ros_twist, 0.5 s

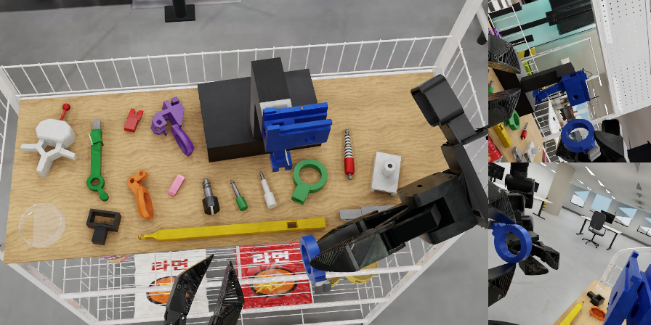R 403 -53 170, -29 93 -24, 46 -8 -88, 49. L 416 56 112, 91 -39 12, -34 -88 -32, 20. Camera 239 38 774, 43 -3 -90, -8 -100 0

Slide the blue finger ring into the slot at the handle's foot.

right_twist: {linear: {x: 0.051, y: 0.088, z: -0.033}, angular: {x: 0.43, y: 0.26, z: -0.50}}
right_gripper: {position: 0.006}
left_twist: {linear: {x: 0.000, y: 0.000, z: 0.000}, angular: {x: 0.00, y: 0.00, z: 0.00}}
left_gripper: {position: 0.020}
